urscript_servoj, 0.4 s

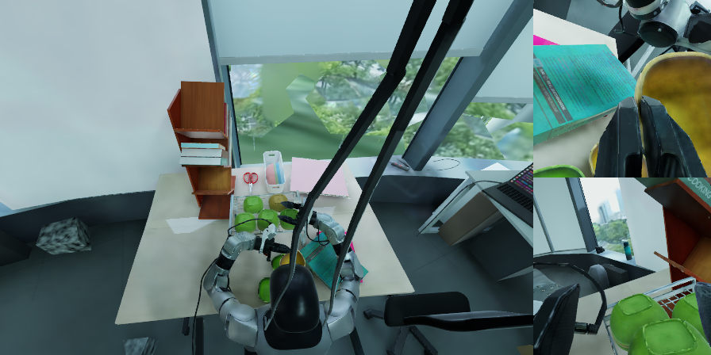R joints -63 -42 18 14 72 30 42, 366 -10 298, 30 94 17, 94 -26 -20, 69. L joints -59 43 -20 -6 -71 62 -51, 244 -27 212, -19 -96 -19, -89 9 44, 2. Camera -115 66 1021, 67 -3 -74, -6 -100 -1
servoj([-1.1035, -0.7280, 0.3065, 0.2472, 1.2567, 0.5265, 0.7389]) # right
rq_move(47) # right
servoj([-1.0251, 0.7467, -0.3438, -0.1029, -1.2372, 1.0846, -0.8870]) # left
rq_move(248) # left

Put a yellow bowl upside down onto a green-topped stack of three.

servoj([-0.8634, -0.7400, 0.1185, -0.0028, 1.4656, 0.4778, 0.6007]) # right
rq_move(46) # right
servoj([-1.0520, 0.7600, -0.1999, 0.0476, -1.3471, 1.0664, -0.9363]) # left
rq_move(255) # left
